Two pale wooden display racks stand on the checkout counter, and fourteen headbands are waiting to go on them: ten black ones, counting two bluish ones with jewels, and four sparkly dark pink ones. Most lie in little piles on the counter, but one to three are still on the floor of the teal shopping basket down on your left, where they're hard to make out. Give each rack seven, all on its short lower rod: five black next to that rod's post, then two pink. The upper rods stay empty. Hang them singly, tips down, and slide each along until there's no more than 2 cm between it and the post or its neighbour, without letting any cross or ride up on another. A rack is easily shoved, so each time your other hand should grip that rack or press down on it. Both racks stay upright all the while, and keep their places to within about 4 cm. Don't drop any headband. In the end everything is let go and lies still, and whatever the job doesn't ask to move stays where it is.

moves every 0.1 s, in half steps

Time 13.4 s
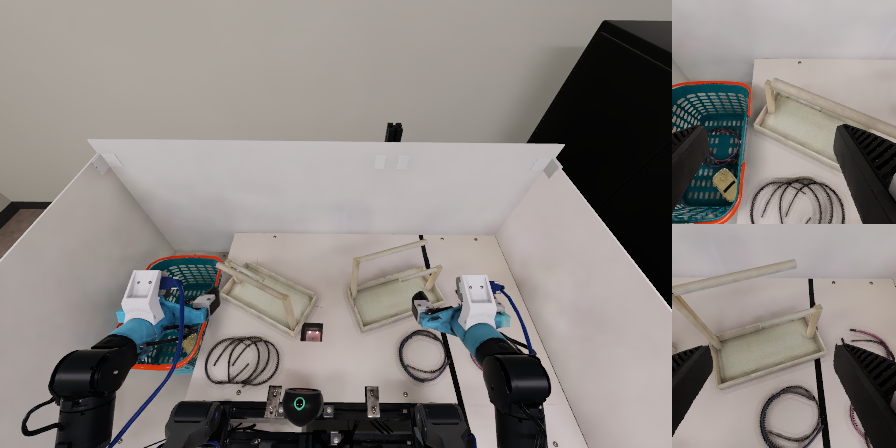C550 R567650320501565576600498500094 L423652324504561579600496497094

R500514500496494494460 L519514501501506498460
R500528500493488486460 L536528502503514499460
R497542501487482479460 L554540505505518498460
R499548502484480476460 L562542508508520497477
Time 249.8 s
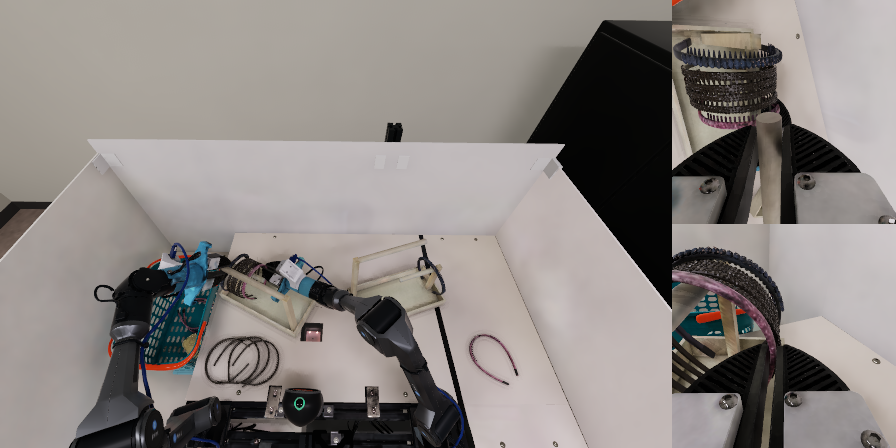C550 R446710376415521549548492587005 L428677355530571563531430564017

R495508507
R495508507
R496508505
R498508504
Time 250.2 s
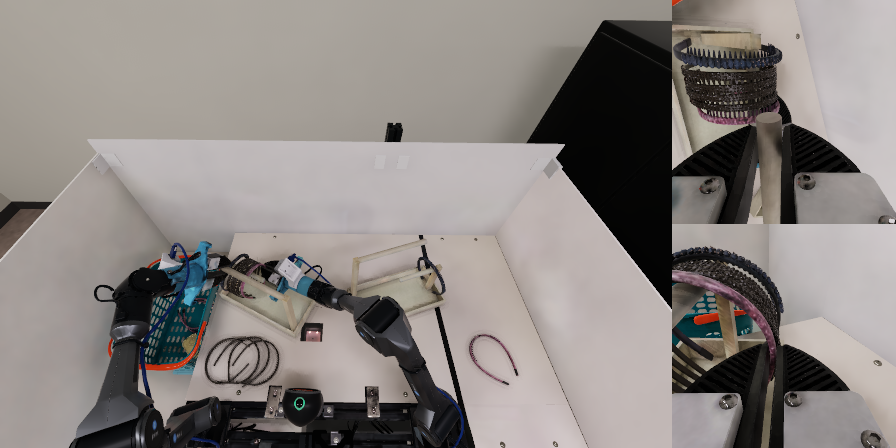C550 R445710376415521549548492587005 L428677355530571563531430564017

R501508503
R503508503499500497514
R503506503499500497512
R504506502499500497508
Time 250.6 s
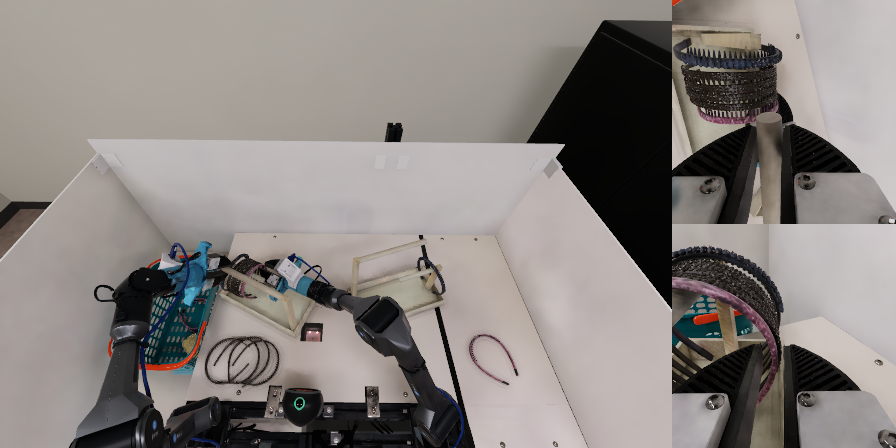C550 R444710376415521549548493587015 L428677355530571563531430564017

R504506502
R502504501
hold
hold
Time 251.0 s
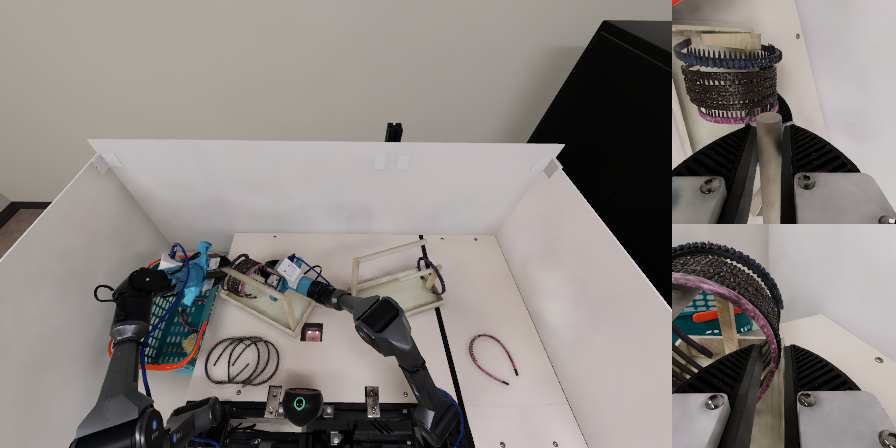C550 R445711376415522549548493587016 L428677355530571563531430564017

hold
hold
hold
R518498492
R535500484
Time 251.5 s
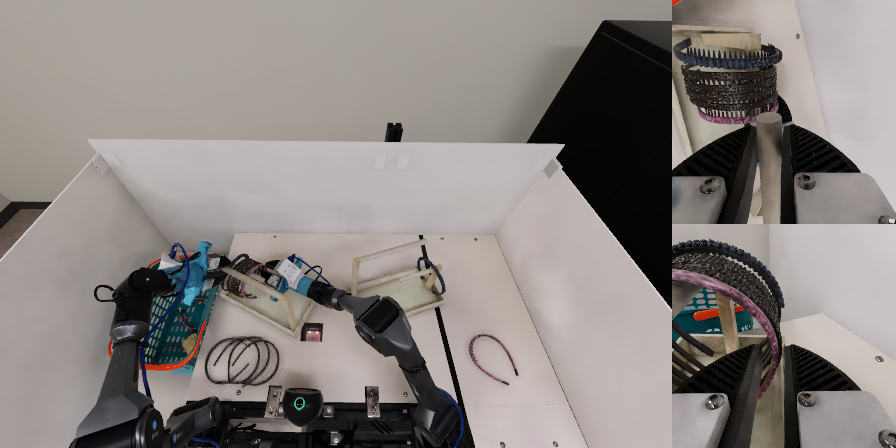C550 R446712376416523548548493587016 L428677355530571563531430564017

R547498476
R552492474
R561476482505504498500
R575466492509508493500
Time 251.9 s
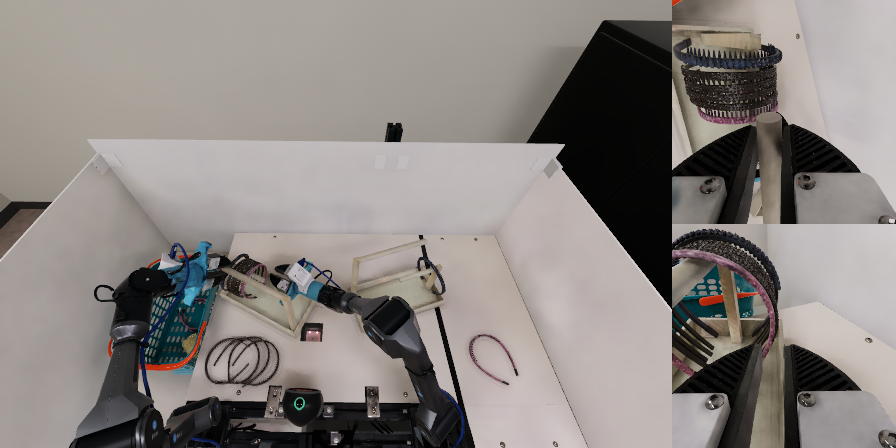C550 R455711372417525549549493587016 L428677355530571563531430564017

R588448501512514481500
R596438509511520472500
R594436502509522463500
R591442494506522459500
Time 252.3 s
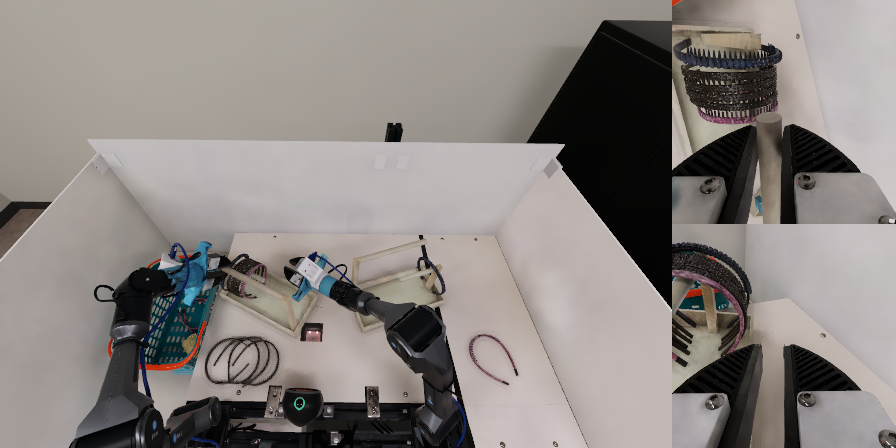C550 R469700373426533559555479581016 L428677355530571563531430564017

R584450478502520458500
R576454466498518456500
R568462450495516459500
R559468440494512463500
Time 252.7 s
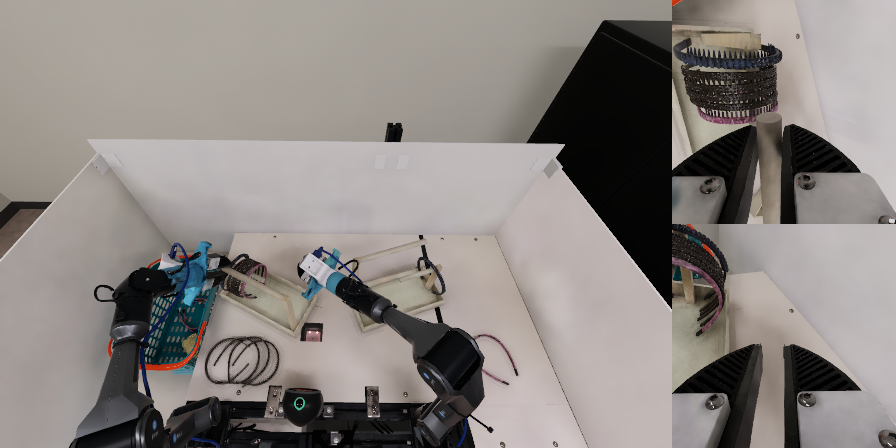C550 R481689368442548566557466575016 L428677355530571563531430564017

R546476445494508472500
R549486444491506475500
R555490440487506473500
R558492437485506474500
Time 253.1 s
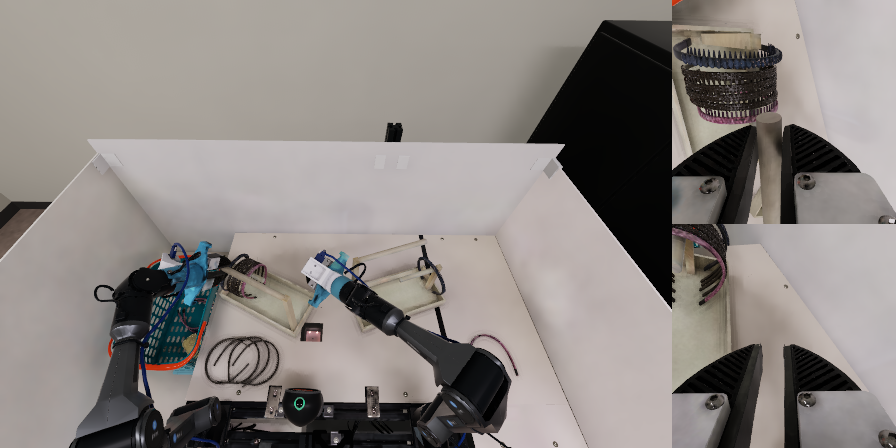C550 R489684360453558566554460574016 L428677355530571563531430564017

R564500438483506478500
R569506442482506480500
R574512441482506482500
R553518455485504485500
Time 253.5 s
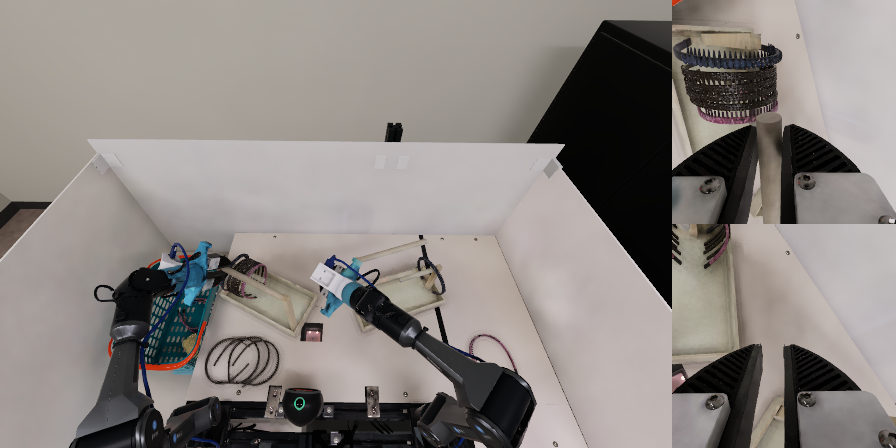C550 R500683351462568562553461575016 L428677355530571563531430564017

R555526460484504487500
R565530462482504486500
R579534459480506485500
R559528466485504489500
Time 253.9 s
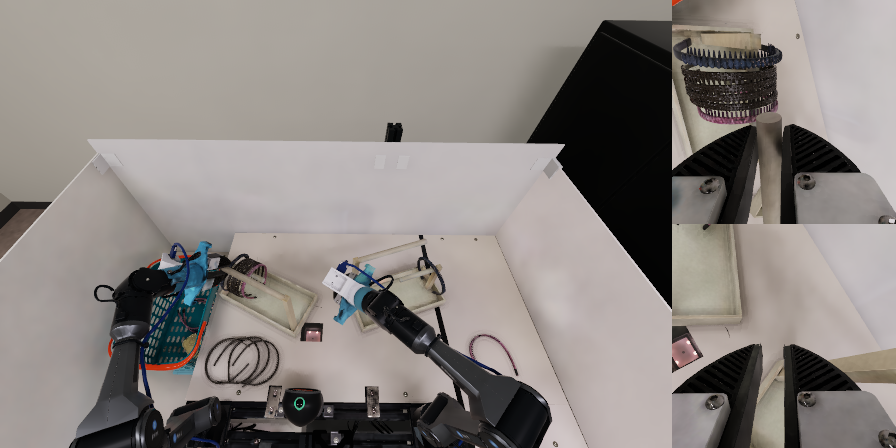C550 R510686346469575558553463577016 L428677355530571563531430564017

R560532470485504489500
R567534473483506489500
R579540470479506487500
R558532474484504491500
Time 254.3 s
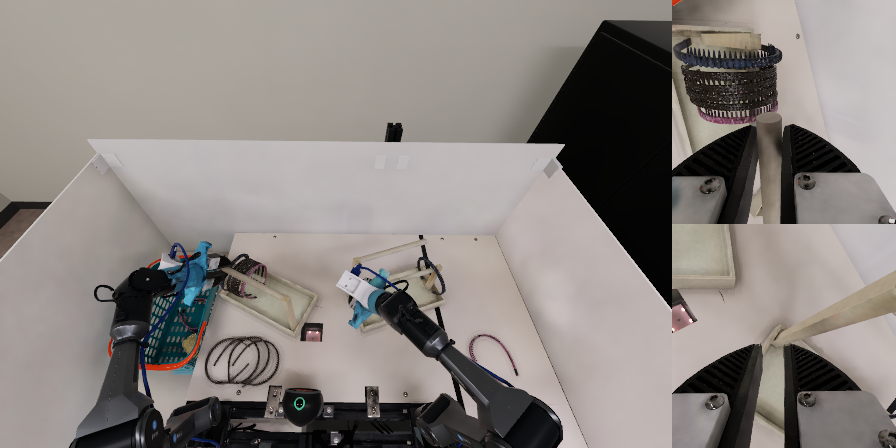C550 R521690343476581553554466577016 L428677355530571563531430564017

R559532477484504491500
R567532478482506491500
R581536477481506488500
R558530478484504491500
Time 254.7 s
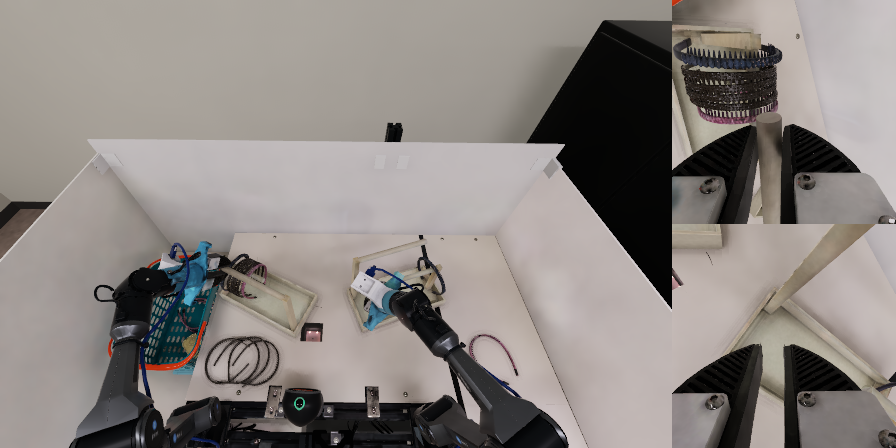C550 R532693342482586547555469577016 L428677355530571563531430564017

R558530478484502491500
R567530480484504491500
R578534478480506490500
R556528480485502494500
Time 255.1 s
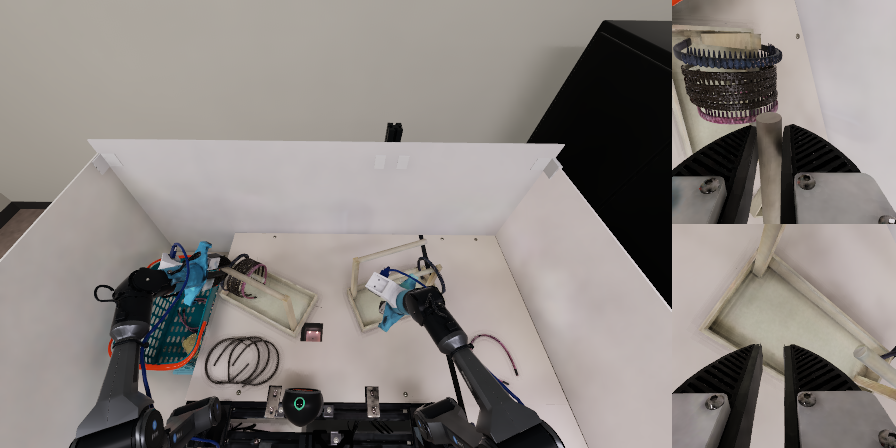C550 R544697340489590541557472577016 L428677355530571563531430564017

R556528480485502494500
R563530478483504495500
R576532477481506492500
R554528479483502495500
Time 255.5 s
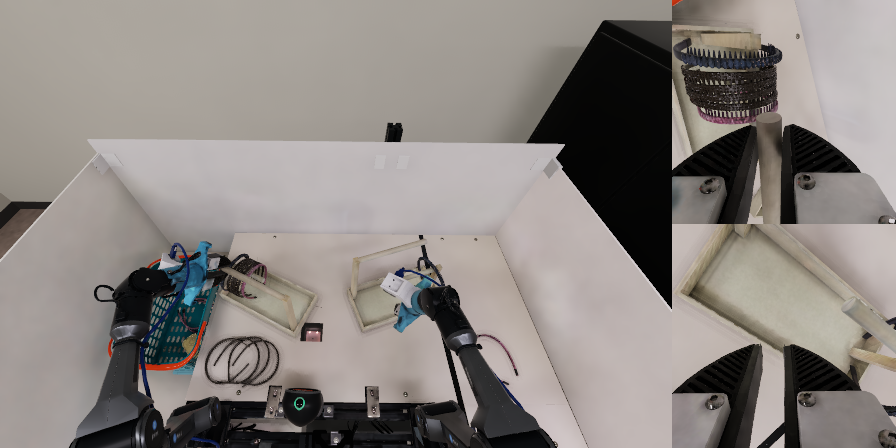C550 R555699339494593536559474577016 L428677355530571563531430564017

R554532479483502495500
R560536479480502496500
R574538478478504495500
R552530483484502498500
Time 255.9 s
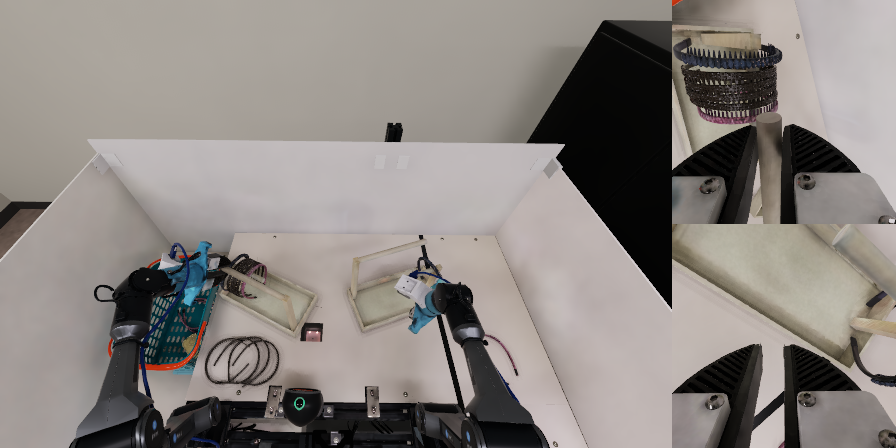C550 R567704337499596528560478577016 L428677355530571563531430564017

R552526483484502498500
R559526483484502498500
R572530482482504497500
R551524486486502497500
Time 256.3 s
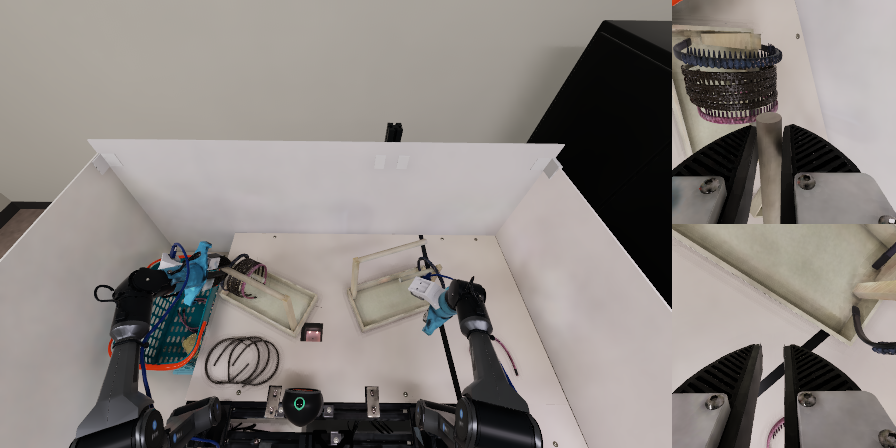C550 R578707335502598520562483576016 L428677355530571563531430564017

R554522485486502497500
R563524484486502497500
R577526480483502495500
R557522482486500497500
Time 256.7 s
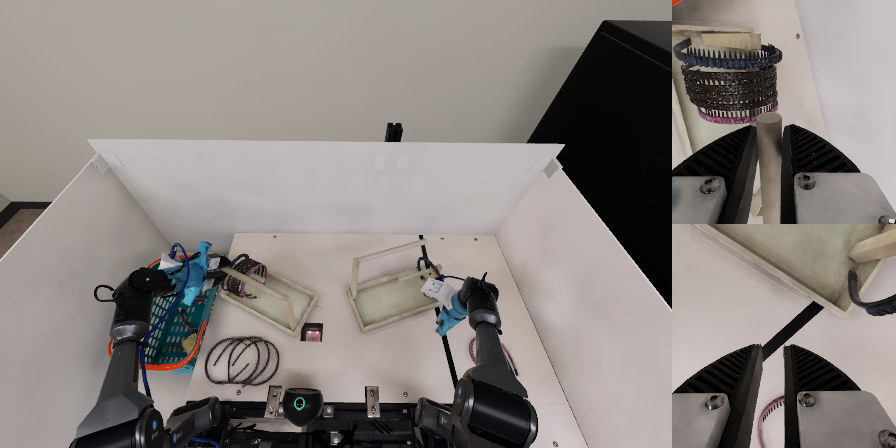C550 R588711334505599515564486575016 L428677355530571563531430564017

R557522482486500497500
R564524481486500497500
R576526479484502498500
R555520481486500498500
